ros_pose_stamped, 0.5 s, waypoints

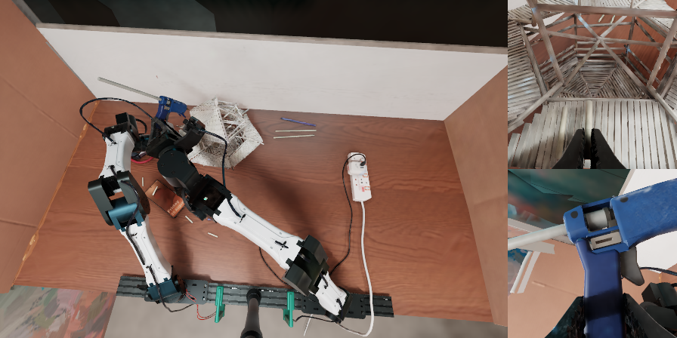R 390 268 411, 84 54 4, 24 -30 -92, 23. L 502 303 143, 39 -81 -44, -90 -44 1, 3. Camera 66 9 914, 40 3 -92, 7 -100 0
right_pose: {position: {x: 0.3903, y: 0.2683, z: 0.4111}, orientation: {x: -0.662, y: 0.207, z: -0.461, w: 0.554}}
right_gripper: {position: 0.0233}
left_pose: {position: {x: 0.5019, y: 0.3033, z: 0.1425}, orientation: {x: 0.720, y: -0.447, z: 0.448, w: 0.283}}
left_gripper: {position: 0.0033}

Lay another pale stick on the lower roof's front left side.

right_pose: {position: {x: 0.3890, y: 0.2683, z: 0.4125}, orientation: {x: -0.662, y: 0.208, z: -0.466, w: 0.549}}
right_gripper: {position: 0.0000}
left_pose: {position: {x: 0.5021, y: 0.2993, z: 0.1325}, orientation: {x: 0.720, y: -0.449, z: 0.444, w: 0.287}}
left_gripper: {position: 0.0007}
